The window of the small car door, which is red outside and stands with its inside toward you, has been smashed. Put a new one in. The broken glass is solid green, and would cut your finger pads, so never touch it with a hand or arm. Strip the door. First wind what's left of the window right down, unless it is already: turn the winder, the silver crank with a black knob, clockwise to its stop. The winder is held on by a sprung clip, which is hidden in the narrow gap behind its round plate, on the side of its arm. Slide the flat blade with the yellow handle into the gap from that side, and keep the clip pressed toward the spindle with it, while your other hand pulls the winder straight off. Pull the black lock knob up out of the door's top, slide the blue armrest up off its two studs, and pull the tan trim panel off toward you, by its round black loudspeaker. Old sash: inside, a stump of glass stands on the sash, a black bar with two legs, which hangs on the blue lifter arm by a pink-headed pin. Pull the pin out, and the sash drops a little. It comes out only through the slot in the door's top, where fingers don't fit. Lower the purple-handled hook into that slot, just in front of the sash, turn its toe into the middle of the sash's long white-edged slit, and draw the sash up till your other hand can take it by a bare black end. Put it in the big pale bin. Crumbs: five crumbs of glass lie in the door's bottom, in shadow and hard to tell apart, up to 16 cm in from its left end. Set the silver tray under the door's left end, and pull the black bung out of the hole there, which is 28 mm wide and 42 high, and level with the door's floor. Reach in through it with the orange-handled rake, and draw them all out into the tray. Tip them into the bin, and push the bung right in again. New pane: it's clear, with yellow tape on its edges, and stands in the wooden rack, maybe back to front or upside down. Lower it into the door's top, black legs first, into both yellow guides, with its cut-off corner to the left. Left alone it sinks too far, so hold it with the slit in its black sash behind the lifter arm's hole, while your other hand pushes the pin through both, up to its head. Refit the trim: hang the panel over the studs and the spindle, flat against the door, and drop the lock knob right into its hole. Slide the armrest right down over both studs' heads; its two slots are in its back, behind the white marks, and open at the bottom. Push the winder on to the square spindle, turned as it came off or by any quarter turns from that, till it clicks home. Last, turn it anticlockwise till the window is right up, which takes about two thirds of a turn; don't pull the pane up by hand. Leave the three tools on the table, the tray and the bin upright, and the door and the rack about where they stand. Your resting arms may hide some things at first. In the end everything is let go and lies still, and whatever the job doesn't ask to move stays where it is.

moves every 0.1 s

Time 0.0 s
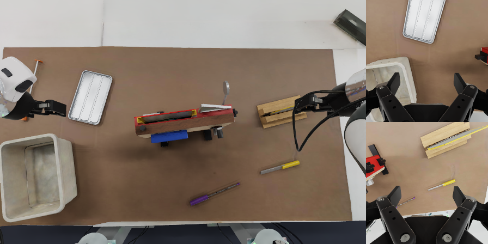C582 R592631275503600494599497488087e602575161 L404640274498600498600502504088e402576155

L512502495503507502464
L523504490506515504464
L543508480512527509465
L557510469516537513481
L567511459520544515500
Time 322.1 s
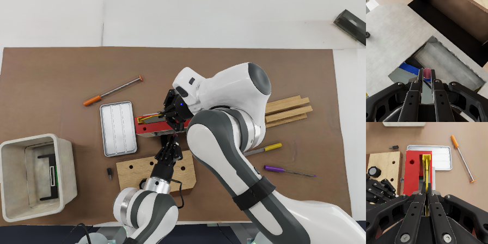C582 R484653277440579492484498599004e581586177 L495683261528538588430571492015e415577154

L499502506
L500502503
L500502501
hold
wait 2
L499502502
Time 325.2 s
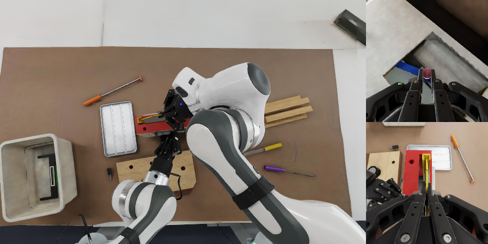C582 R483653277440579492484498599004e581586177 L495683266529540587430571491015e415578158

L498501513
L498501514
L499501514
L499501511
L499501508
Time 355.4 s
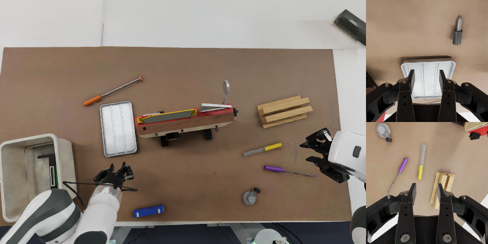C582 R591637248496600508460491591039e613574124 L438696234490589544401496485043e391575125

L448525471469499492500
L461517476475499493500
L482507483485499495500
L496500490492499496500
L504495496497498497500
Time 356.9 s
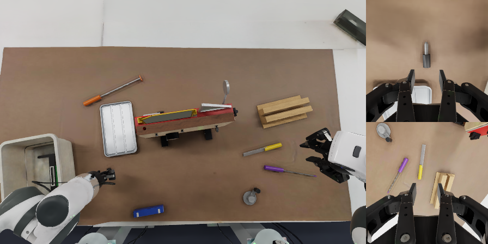C582 R591637248496600508460491591039e613574124 L423703226497599514401499485043e380577126

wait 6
L500510499502499499500
L500518499503498499500
L500522500504498499500
L499525502504498500500
L498525504503498501500
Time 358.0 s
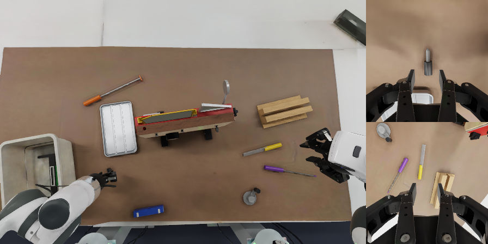C582 R591637248496600508460491591039e613574124 L424708223500599515401502485043e381577128

L498524506503498502500
L497521507502498502500
L497519508502498502500
L497516507502498502500
L497515508503498502500
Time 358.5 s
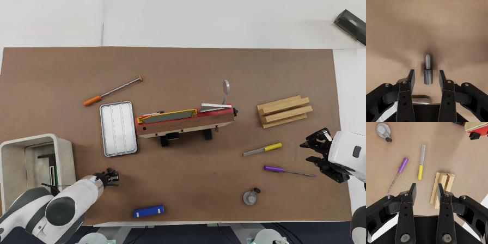C582 R591637248496600508460491591039e613574124 L424713223499599515401501485043e385575133

L497511508503498502500
L497509507503498502500
L498507506502498501500
L498505506502498501500
L498504507502498501500
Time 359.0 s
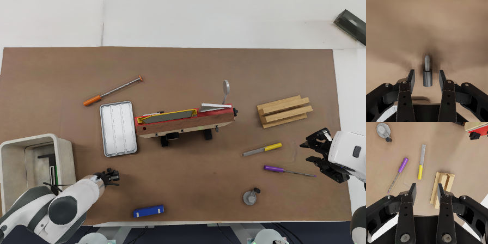C582 R591637248496600508460491591039e613574124 L423715224498599515401501485043e387575135

L498504507502498501500
L498504506502498501460
L498504505501499501460
L499502504501499501460
L499500503501499500474
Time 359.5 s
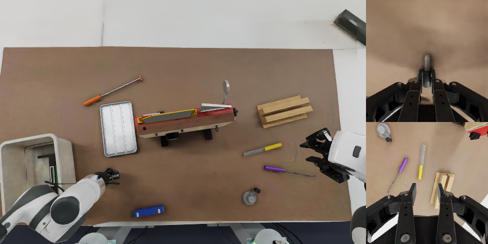C582 R591637248496600508460491591039e613574124 L423716225497598517401500483016e388575136

L499499502500500500484
L499499501500500500484
L500499500500500500484
L500499500
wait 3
L500491500
L500483500
L500472499
L501462497e464510462
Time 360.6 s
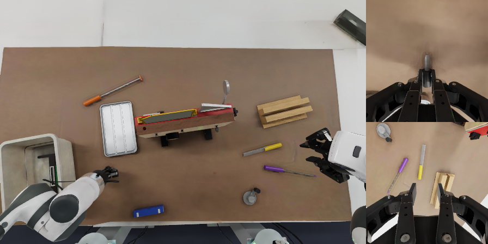C582 R591637248496600508460491591039e613574124 L422713227496598517402499482016e387575135

L503458494e460512458
L505459492
L506471490500502497490
L506482490499502497490
L506492489498502498490
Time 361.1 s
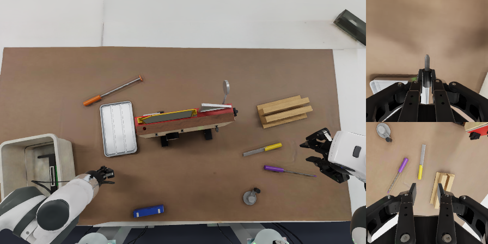C582 R591637248496600508460491591039e613574124 L422703228495598519402499481016e379577126

L505497489498502498490
L506498489498502498490
L505498490498502498490
L505498490498502498490
L504498492498501498490
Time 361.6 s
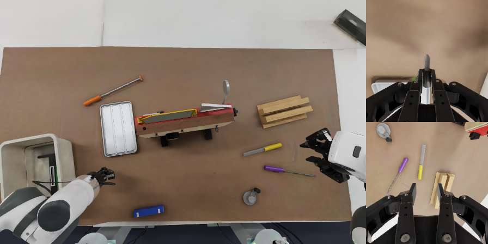C582 R591637248496600508460491591039e613574124 L422703226495598518402499483016e378578125

L503498494
L501498496
L500499499
hold
hold
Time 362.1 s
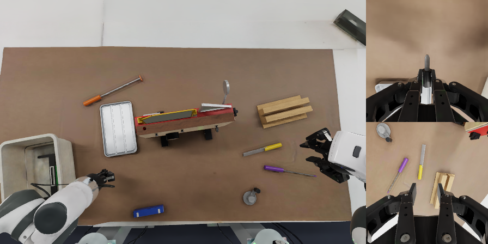C582 R591637248496600508460491591039e613574124 L423702225498598517401500483016e376579124

L499501501
L499501501
L499501501
L499501501
L499501501
L499501501
L499501501
L507492506
L514482511
L527465520502500501490
L538450528504501501490
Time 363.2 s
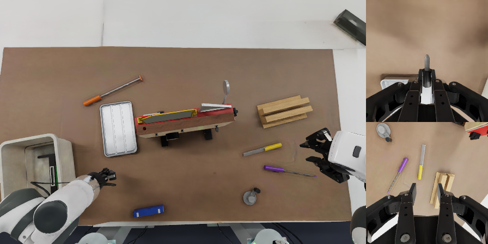C582 R591637248496600508460491591039e613574124 L427697227498598517401501483016e377579124

L546439534512501503490
L549434537518500504490
L551433537529498505490
L548433537538498507490
L547433539548498507490
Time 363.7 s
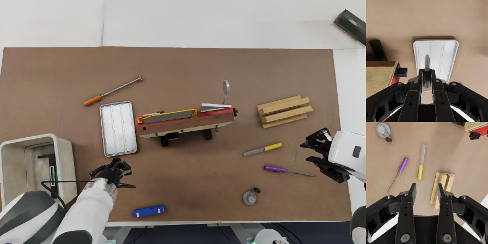C582 R591637248496600508460491591039e613574124 L445673240493589546401499485016e382578122

L547433538553499507490
L547433537555500506490
L549433536555501506490
L550436536552502505490
L551440536549503505490
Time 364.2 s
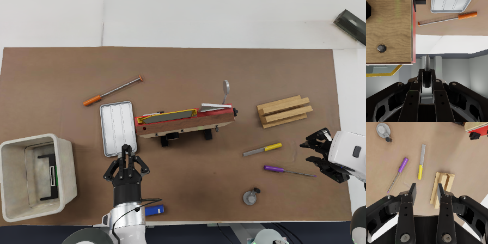C582 R591637248496600508460491591039e613574124 L459647252483536592401498483016e397577115

L545456533538503503490
L540472530528503501490
L529490530518503499490
L522501531512503499490
L516510529507503498490
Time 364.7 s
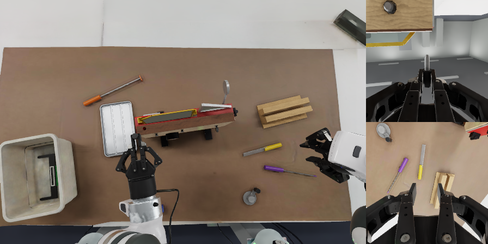C582 R591637248496600508460491591039e613574124 L467637260483505598402498483016e406575123

L513515527505503498490
L513512520503504498490
L513508513503504498490
L513503508502504497490
L513500505503504497490
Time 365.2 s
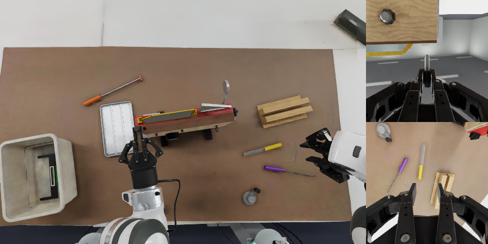C582 R591637248496600508460491591039e613574124 L467641266482503598402498482016e409574131

L512499504503504497490
L512500504503504498490
L509502504502503498490
L506503504
L503502503
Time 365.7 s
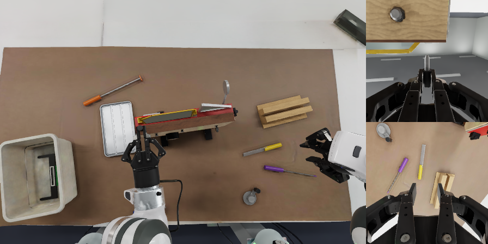C582 R591637248496600508460491591039e613574124 L470641266485501599401500485016e409574132

L501501502
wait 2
L499498499
L499499499
L499499499
L499499499
L499499499
L499499499
L499499499
L499502499
L498505500501500502490
L498509500502499502490
